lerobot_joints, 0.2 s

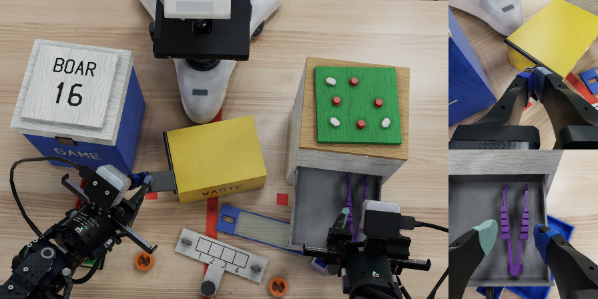R joints -32 27 -7 106 27 -19 -7, 240 -214 109, 79 -7 -61, -8 -100 0, 37. L joints 5 -39 32 90 -25 -5 -4, 283 99 113, 74 -53 -42, -58 -81 0, 0. Camera 58 -25 903, 33 1 -94, 4 -100 0
{"right_j1.pos": -32.4, "right_j2.pos": 27.4, "right_j3.pos": -6.5, "right_j4.pos": 106.4, "right_j5.pos": 26.8, "right_j6.pos": -18.9, "right_j7.pos": -7.1, "right_grip.pos": 37, "left_j1.pos": 4.5, "left_j2.pos": -39.0, "left_j3.pos": 31.7, "left_j4.pos": 89.8, "left_j5.pos": -25.3, "left_j6.pos": -5.1, "left_j7.pos": -4.5, "left_grip.pos": 0}

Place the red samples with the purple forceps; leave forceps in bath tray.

{"right_j1.pos": -31.5, "right_j2.pos": 26.5, "right_j3.pos": -7.1, "right_j4.pos": 103.2, "right_j5.pos": 26.7, "right_j6.pos": -17.8, "right_j7.pos": -4.9, "right_grip.pos": 37, "left_j1.pos": 4.5, "left_j2.pos": -39.0, "left_j3.pos": 31.7, "left_j4.pos": 89.8, "left_j5.pos": -25.3, "left_j6.pos": -5.1, "left_j7.pos": -4.5, "left_grip.pos": 0}
